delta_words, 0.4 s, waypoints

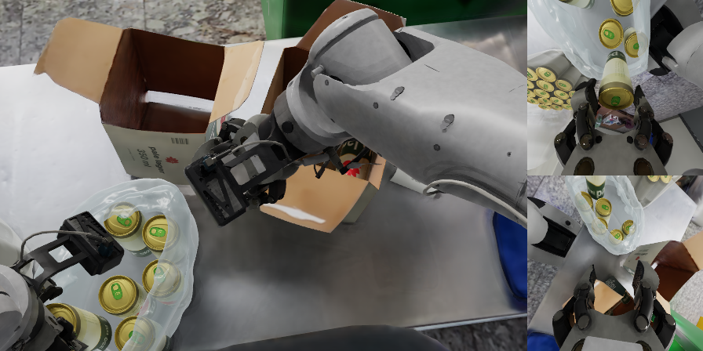R -54 611 217, -62 76 -20, -55 -24 80, 67. L -243 646 49, 0 100 1, 73 1 -69, 61. Camera 912, 0 94 35, 100 0 0

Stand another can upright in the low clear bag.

R right 41 up 4 away 51 tipaway 8 ccw 10 tipright 11 close 1 L down 67 near 2 cw 8 close 29
